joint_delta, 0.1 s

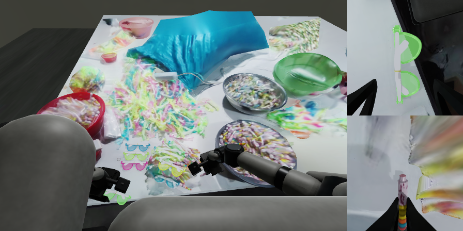R joints -12 27 -46 -82 -54 9 -62, 426 -101 13, -4 9 -99, 91 41 1, 9. L joints -7 71 -44 -102 -27 0 -47, 324 302 57, -6 -16 -99, -96 27 1, 69. Torso joints 600. Base. Camera 61 58 757, 70 0 -71, 0 -100 0

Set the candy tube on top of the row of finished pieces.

R500500500500498500500491 L500500500500500500500501 B500500500
